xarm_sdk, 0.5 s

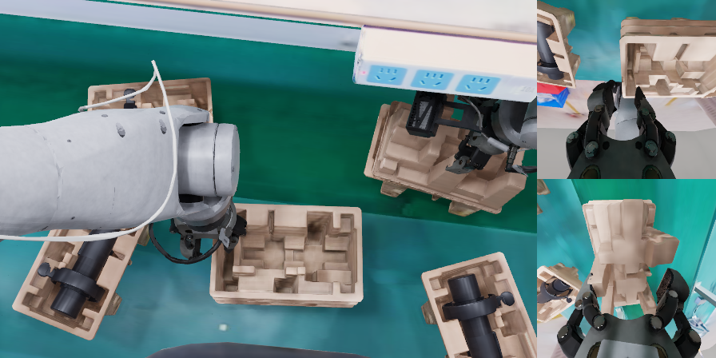R 562 -252 212, 21 20 -96, 97 -19 17, 108. L 342 99 234, -16 -4 -99, 10 -99 2, 31. Camera 186 2 1042, 31 4 -95, 12 -99 0
right.set_servo_cartesian([561.8, -251.6, 212.1, 169.7, -13.8, 81.2])
right.set_gripper_position(762)
left.set_servo_cartesian([342.1, 99.4, 234.0, 178.7, 9.1, 5.6])
left.set_gripper_position(220)

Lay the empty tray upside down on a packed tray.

right.set_servo_cartesian([573.0, -241.0, 210.8, 170.9, -10.9, 81.9])
right.set_gripper_position(715)
left.set_servo_cartesian([343.0, 102.4, 226.2, 179.9, 8.5, 5.7])
left.set_gripper_position(223)
